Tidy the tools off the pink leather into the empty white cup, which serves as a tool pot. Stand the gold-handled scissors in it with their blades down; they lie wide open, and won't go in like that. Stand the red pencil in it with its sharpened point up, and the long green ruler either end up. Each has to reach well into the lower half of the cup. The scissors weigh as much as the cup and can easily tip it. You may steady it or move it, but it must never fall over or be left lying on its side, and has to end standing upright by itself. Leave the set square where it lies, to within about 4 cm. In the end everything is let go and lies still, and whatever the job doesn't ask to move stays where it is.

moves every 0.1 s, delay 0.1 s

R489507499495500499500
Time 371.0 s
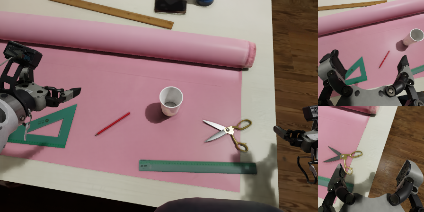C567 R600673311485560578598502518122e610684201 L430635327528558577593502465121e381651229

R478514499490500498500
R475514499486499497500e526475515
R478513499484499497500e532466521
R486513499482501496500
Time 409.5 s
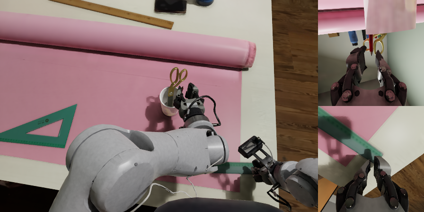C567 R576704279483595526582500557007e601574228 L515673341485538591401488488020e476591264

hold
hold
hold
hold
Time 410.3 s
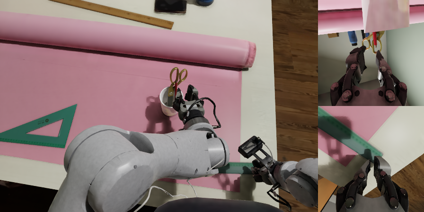C567 R576704279483595526582500557007e601574228 L515671337484539591402488487021e476588263

L507494463494510506500e487481493
L503499474495508504500e488487497
L503503479493510504540
L503505478491513507540
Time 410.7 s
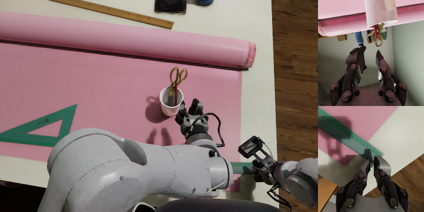C567 R576704279483595526582500557007e601574228 L517669325491545589402481500027e473581259

L502506475489514508535e487483492
L502507475489514508516e491481487
L501505478491514508507
L502507478491514508500
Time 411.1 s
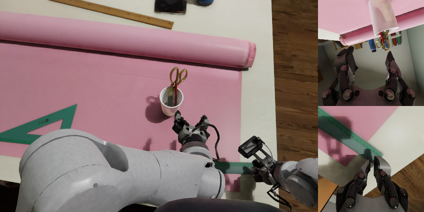C567 R576704279483595526582500557007e601574228 L518672315503558581407472524068e467575256

L502509477490514508500e498483482
L501509478490515507500e503481476
L499507482492515509500
L498509482491514509500
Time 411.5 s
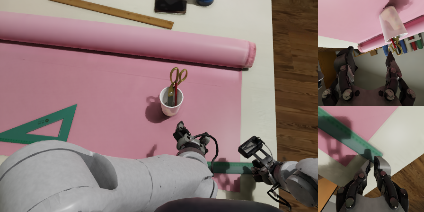C567 R576704279483595526582500557007e601574228 L520677305513571569418469548069e465569251

L500510482491514508500
L499510483491513508500
L500510484491513508500
L500510485491514508500
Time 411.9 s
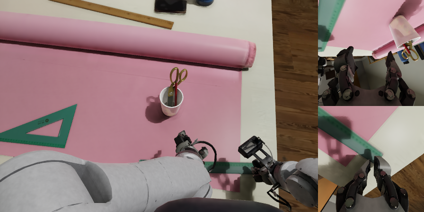C567 R576704279483595526582500557007e601574228 L520682297517583554434469569069e464567248

L500511486491514508500e495502506
L500511487491514508500e496505509
L501512487489514507500
L500512489490513508500
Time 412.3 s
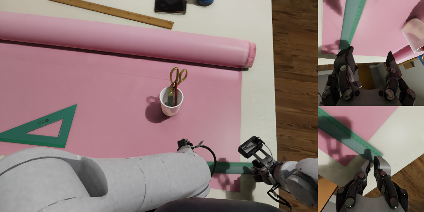C567 R576704279483595526582500557007e601574228 L520687290517592537455474585069e464567249

L500512491491513508500
L501513490490514508500e502512514
L500513492490514508500e501515518
L502513492490513507500
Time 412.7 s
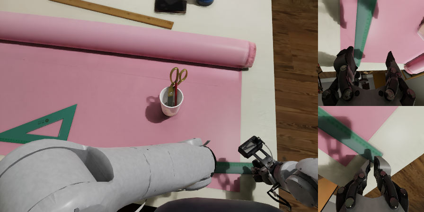C567 R576704279483595526582500557007e601574228 L520692285511598519477484596069e465570252

L502513494490513507500
L501512495491512507500
L501508498495507504500e499514514
L501507499497504503500e496513514
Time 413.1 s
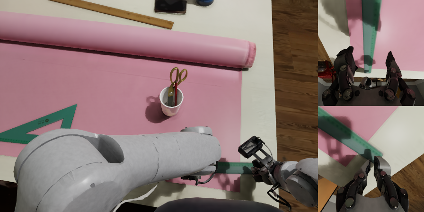C567 R576704279483595526582500557007e601574228 L520696283503600505495496600069e467576258

L502507496496503502500
L503507496497504501500
L502505498499503501500
L501505499e496508508
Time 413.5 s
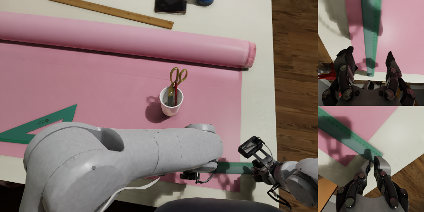C567 R576704279483595526582500557007e601574228 L520699282500600500500500600069e466580261

L500506499e494510510
L502506497
L502503498
L501501499
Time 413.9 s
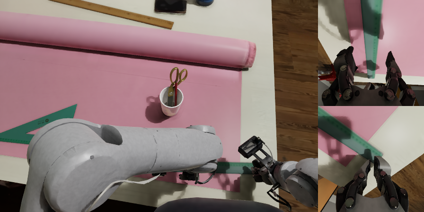C567 R576704279483595526582500557007e601574229 L520701282500600500501500600069e465582264

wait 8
R500503501499500501500
R499507502
R498509502
R497509502
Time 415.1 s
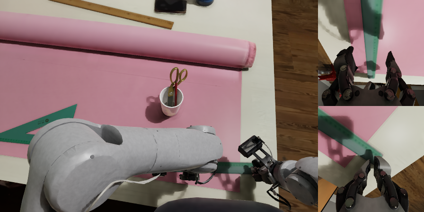C567 R576706280482595525582501557007e601575230 L520701282500600500501500600069e465583264

R497509503
R497510503
R498507502
R499505501
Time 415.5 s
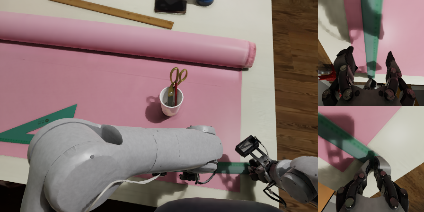C567 R575709281482595525582501557007e602578234 L520701282500600500501500600069e465583264

R499504501
R498504501
R498504501
R498504501
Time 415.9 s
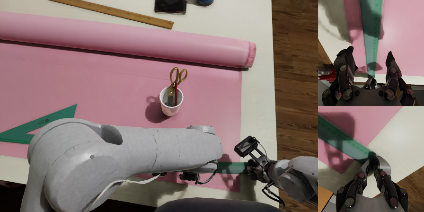C567 R575711281482595525582501557007e602579235 L520701282500600500501500600069e465583264

R499502501
R500500499
R500499497
R500498498
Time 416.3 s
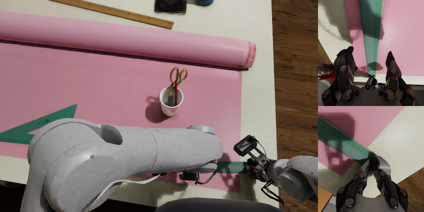C567 R575711282482595525582500557007e602580235 L520701282500600500501500600069e465583264

R500499498
R500501499
R500502499
R500502499
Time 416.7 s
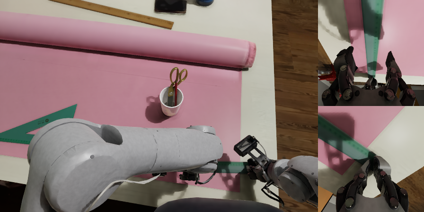C567 R575711282482595525582501557007e602579235 L520701282500600500501500600069e465583264

R500500500
R500500500
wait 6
L498505502499502500494
L496511504499503500494
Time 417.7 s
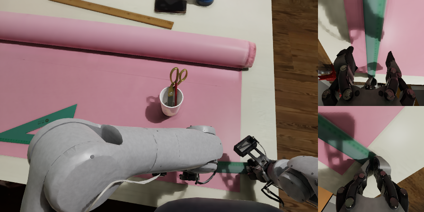C567 R575711281482595525582501557007e602579235 L520701282500600500502500600068e466583264

R500501500 L496513504499501500495
L498512502
L499511501e497512509
L499510501e495512509
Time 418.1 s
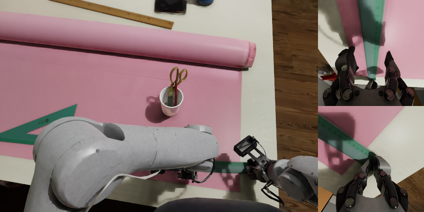C567 R575711281482595525582501557007e602580235 L519706283500600499504501600064e466586266

L500506499
L500504500
L500505501
L500505501
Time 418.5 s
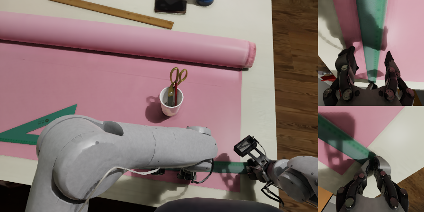C567 R575711281482595525582501557007e602580235 L519709282500600499504501600064e465589268

L499506500e496508506
L499506501e495510507
L500505499
L500502500500500500462
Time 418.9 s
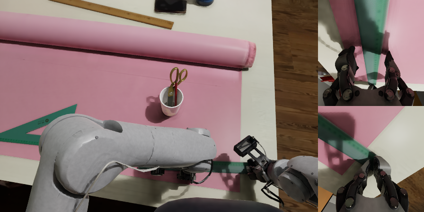C567 R575711281482595525582501557007e602580235 L519711282500600499504501600064e464592270

L500500501500500500462
L499499502501500501474
L499499502501500501487
L498499501500500500487
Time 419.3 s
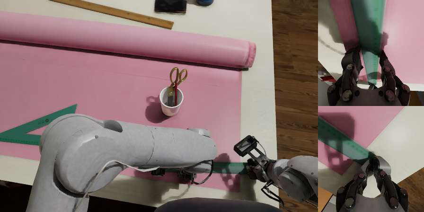C567 R575711282482595525582501557007e602580235 L520711282500600499504501600039e464592270

L498499501500500500487
hold
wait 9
R512492502
R523483505
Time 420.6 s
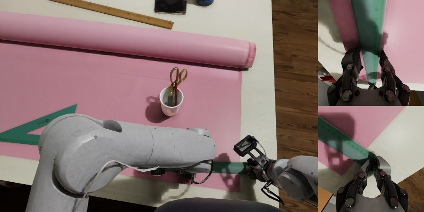C567 R575711281481595525582501558007e602579235 L519711282500600499504501600039e464592270

R521485507
R521486511
R526484513
R524486513
